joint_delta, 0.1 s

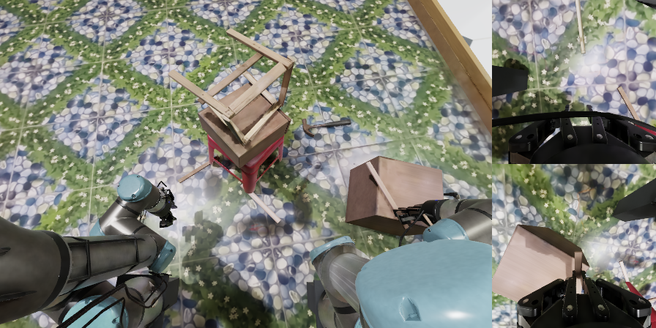R joints 24 -99 144 -133 -78 -86, 293 -511 311, 19 11 -98, -34 94 4, 13. L joints 60 -70 155 -173 -94 54, 291 274 172, -6 -5 -100, 99 10 -7, 41. Camera 165 -26 1056, 36 2 -93, 3 -100 -1

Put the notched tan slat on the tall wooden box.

R426576434427510690487 L710554503456509686499
